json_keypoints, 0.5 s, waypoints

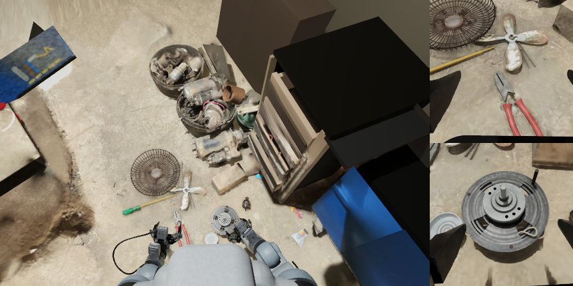R 282 -88 132, 52 41 -75, 62 -79 0, 93. L 287 211 211, 78 -13 -62, -15 -99 2, 101. Camera 56 -19 1521, 44 0 -90, -3 -100 -2
{"right": {"points": [219.2, -137.3, 221.9, 246.8, -43.8, 132.0, 316.6, -132.6, 132.0]}, "left": {"points": [194.0, 226.2, 285.4, 278.3, 151.0, 212.6, 296.2, 271.0, 210.4]}}

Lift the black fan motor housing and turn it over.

{"right": {"points": [259.7, -100.5, 157.9, 283.8, -5.9, 68.1, 357.0, -92.4, 68.0]}}
